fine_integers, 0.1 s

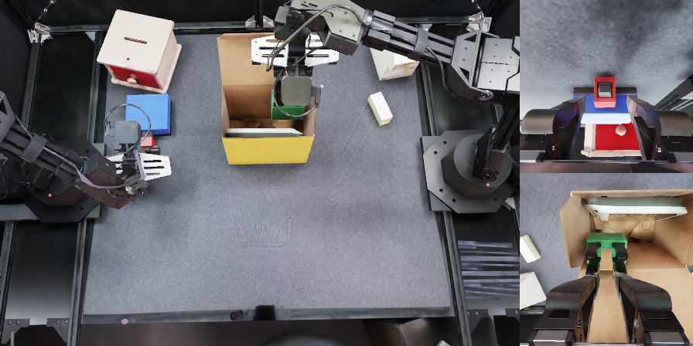R 136 -54 251, 0 0 -100, 2 100 0, 15. L 68 288 44, 69 2 -73, -2 100 0, 49. Camera -285 9 1010, 29 0 -96, -2 -100 -1
13621,-5382,25109,-237,-31399,-22,1548,6800,28793,4401,-243,23829,149,4858

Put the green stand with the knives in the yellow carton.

13325,-6084,23082,-217,-31444,-58,0,6807,28804,4402,-241,23831,151,4948
